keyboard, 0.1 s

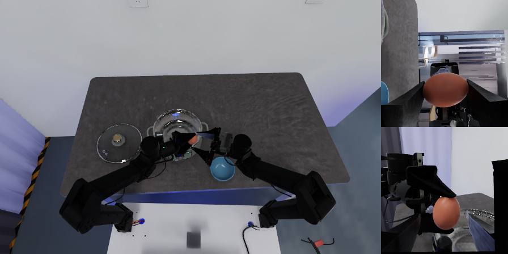R 36 747 397, -95 1 30, 30 1 95, 69. L 22 743 405, 90 1 44, 1 -100 1, 57. Camera 986, 1 85 53, 100 -2 0

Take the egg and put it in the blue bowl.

R> a3 w1 x1 L> x6
